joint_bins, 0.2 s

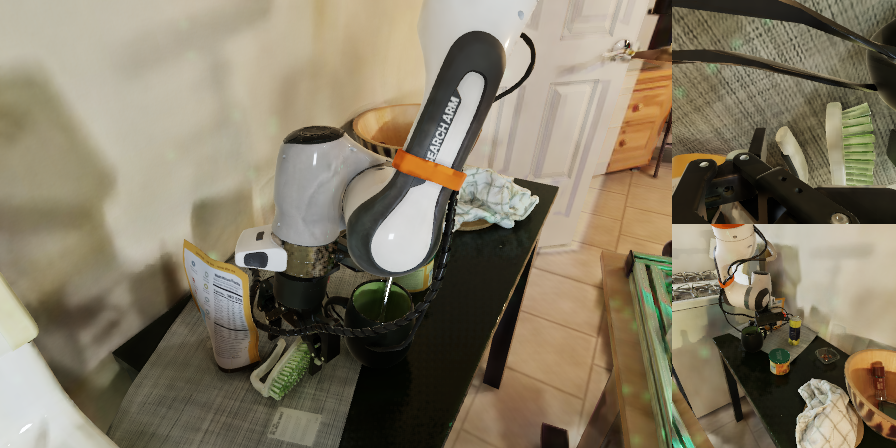R joints -6 37 22 -121 -19 164 -43, 567 207 16, 11 15 -98, -94 33 -5, 88. Camera 302 575 540, 37 -75 -55, -91 -41 -5

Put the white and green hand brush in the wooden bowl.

128 128 128 128 128 128 128 140
